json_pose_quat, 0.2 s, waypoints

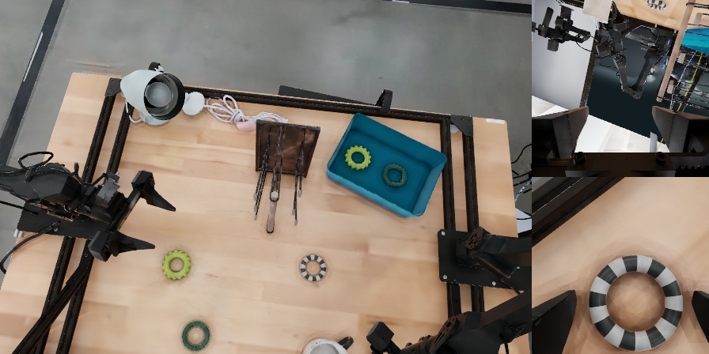R -274 -274 13, -37 31 -87, 65 76 0, 79. L -50 222 212, -22 -97 0, 93 -22 -28, 80. Camera -168 18 910, 32 2 -95, 11 -99 2
{"right": {"position": [-0.274, -0.274, 0.013], "rotation": [0.235, -0.334, -0.909, -0.085], "gripper": 0.079}, "left": {"position": [-0.050, 0.222, 0.212], "rotation": [0.357, 0.483, 0.514, -0.612], "gripper": 0.080}}

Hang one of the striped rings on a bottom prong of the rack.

{"right": {"position": [-0.273, -0.274, 0.011], "rotation": [0.235, -0.336, -0.908, -0.087], "gripper": 0.075}}
